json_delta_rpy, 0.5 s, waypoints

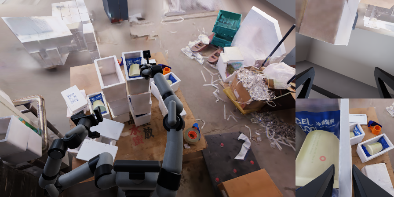R 618 -26 609, 74 16 -66, 21 -98 0, 26. L 278 249 646, 94 3 -35, -13 95 -28, 89. Camera -151 -27 1382, 57 -1 -82, 1 -100 2

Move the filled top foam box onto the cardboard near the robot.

{"right": {"position": {"x": 1.1, "y": -1.6, "z": -0.7}, "rotation": {"roll": -0.2, "pitch": -0.1, "yaw": -0.2}, "grip": 0.07}}
